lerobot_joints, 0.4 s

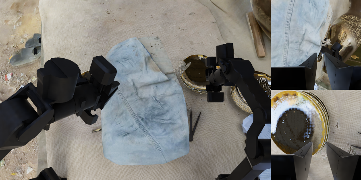R joints 3 108 91 -52 3 90, 439 -299 141, 37 -3 -93, -93 -4 -36, 23. L joints -43 69 90 -51 1 -89, 249 75 394, 62 -60 -51, 36 -35 86, 12. Camera -1 14 823, 49 1 -87, 5 -100 1
{"right_j1.pos": 2.7, "right_j2.pos": 107.8, "right_j3.pos": 90.9, "right_j4.pos": -51.9, "right_j5.pos": 2.9, "right_j6.pos": 89.8, "right_grip.pos": 26, "left_j1.pos": -42.8, "left_j2.pos": 69.2, "left_j3.pos": 89.9, "left_j4.pos": -51.0, "left_j5.pos": 0.7, "left_j6.pos": -89.2, "left_grip.pos": 15}

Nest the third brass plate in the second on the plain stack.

{"done": true}
